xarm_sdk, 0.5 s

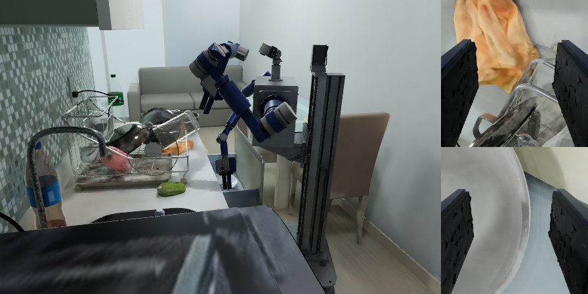R 242 -260 -325, -14 44 -88, 64 -64 -43, 38. L 321 15 216, 37 -10 -92, -57 76 -31, 38. Camera 37 1488 573, 13 -93 -34, -99 -14 0
right.set_servo_cartesian([242.2, -259.8, -325.3, -154.3, -10.9, 39.5])
right.set_gripper_position(378)
left.set_servo_cartesian([320.5, 15.3, 216.3, -161.3, 13.2, -138.9])
left.set_gripper_position(373)

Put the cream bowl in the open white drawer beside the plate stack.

right.set_servo_cartesian([254.8, -253.5, -222.2, -154.5, -11.3, 39.6])
right.set_gripper_position(683)
left.set_servo_cartesian([320.5, 15.3, 216.4, -161.3, 13.2, -138.8])
left.set_gripper_position(372)
